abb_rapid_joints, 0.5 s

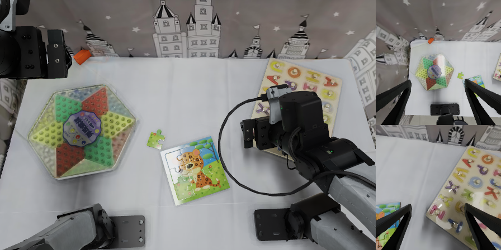R joints 18 51 23 -24 3 7, 238 -164 79, 60 14 -79, 17 -98 -4, 98. L joints 12 76 98 -84 6 10, 271 271 314, 47 0 -88, 0 -100 0, 98. Camera 10 38 684, 35 -3 -94, -4 -100 1
T_ROB_R: MoveAbsJ [17.9,50.7,23.2,-24.5,3.0,7.4], vmax, fine, tool0;
T_ROB_R: g_MoveTo 97.6;
T_ROB_L: MoveAbsJ [12.0,75.9,97.7,-84.1,5.7,10.5], vmax, fine, tool0;
T_ROB_L: g_MoveTo 98.2;

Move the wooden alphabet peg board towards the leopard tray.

T_ROB_R: MoveAbsJ [-5.7,66.7,35.0,-30.7,-11.6,-20.6], vmax, fine, tool0;
T_ROB_R: g_MoveTo 98.2;
